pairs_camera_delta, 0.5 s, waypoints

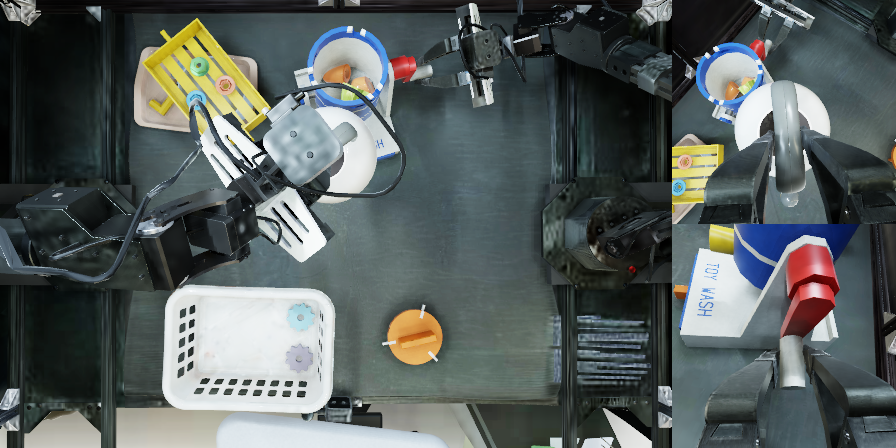R 138 -250 768, -86 11 49, -24 -95 -21, 17. L -24 -72 508, 50 -43 75, 64 77 2, 19. Camera 870, 1 -1 -100

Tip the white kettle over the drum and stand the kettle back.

R: position x=+0 y=+0 z=+0 rotation rx=+0.0 ry=+0.0 rz=+0.1 grip=-17 | L: position x=-121 y=+50 z=+98 rotation rx=-5.0 ry=-7.0 rz=+18.8 grip=-19
